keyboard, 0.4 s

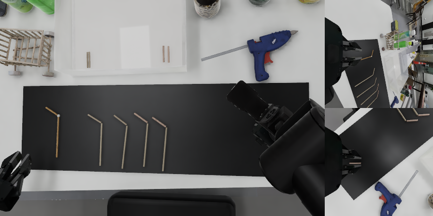R 117 829 1, -9 99 7, 65 0 76, 20. L -474 758 -87, 19 67 72, 96 1 -27, 21. Camera 862, -16 99 5, 99 16 0

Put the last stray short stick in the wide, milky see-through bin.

R> d2 f1 s1 q1 L> a1 r1 w1
